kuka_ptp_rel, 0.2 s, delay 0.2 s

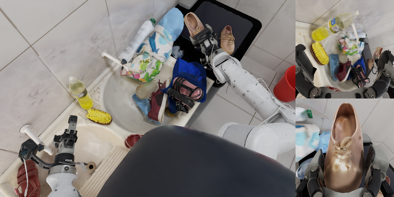R joints -131 -46 137 -100 -54 8 -2, 349 -705 174, 87 -49 -2, -44 -80 42, 81. L joints 64 -80 -68 -118 23 32 -43, 486 -10 247, 69 -69 -23, -27 -53 81, 120. Camera 152 -14 892, 24 -34 -91, -81 -58 0

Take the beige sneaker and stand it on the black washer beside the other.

R: PTP_REL {A1 3.92, A2 1.33, A3 -1.23, A4 3.09, A5 3.10, A6 1.21, A7 4.14}
R: GRIP(40.4)
L: GRIP(120.2)
